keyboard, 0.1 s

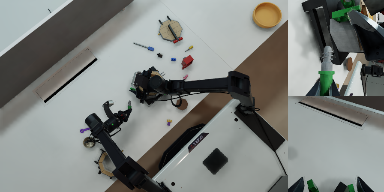R -74 1077 297, -84 48 24, 26 -2 96, 68. L -96 1105 170, 64 45 62, 51 -85 9, 14. Camera 1200, -2 98 22, 100 2 0

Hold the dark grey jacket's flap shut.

L> d3 w1 i1 e1 l1 x14
